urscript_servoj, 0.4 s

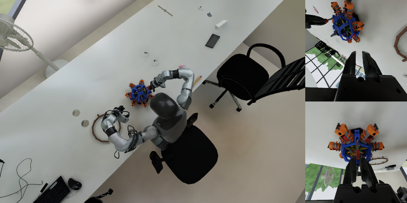R joints -80 -73 58 -20 -94 -58 -3, 279 -94 136, 28 40 -87, -81 58 1, 7. L joints -123 94 -110 6 32 -61 -8, 287 168 201, 35 -54 -76, 5 83 -56, 15. Camera -76 196 1235, 23 -20 -95, -68 -74 -1
servoj([-1.4022, -1.2755, 1.0206, -0.3577, -1.6473, -1.0065, -0.0479]) # right
rq_move(234) # right
servoj([-2.1527, 1.6427, -1.9159, 0.0976, 0.5503, -1.0734, -0.1359]) # left
rq_move(209) # left

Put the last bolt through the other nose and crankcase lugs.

servoj([-1.3808, -1.2665, 1.0303, -0.3500, -1.6730, -0.9912, -0.0563]) # right
rq_move(255) # right
